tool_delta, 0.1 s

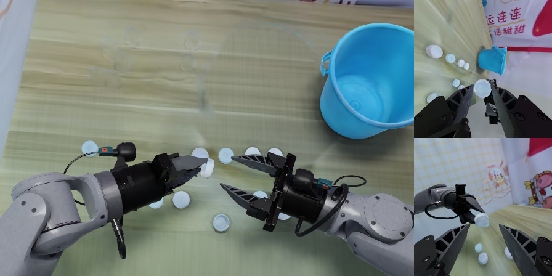R 47 688 140, -93 3 38, 37 31 88, 54. L -6 688 146, 84 42 35, 34 -90 26, 33. Camera 862, 1 96 28, 100 -1 0

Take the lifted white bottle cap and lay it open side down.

R506494502505514503501 L494511501485494489467
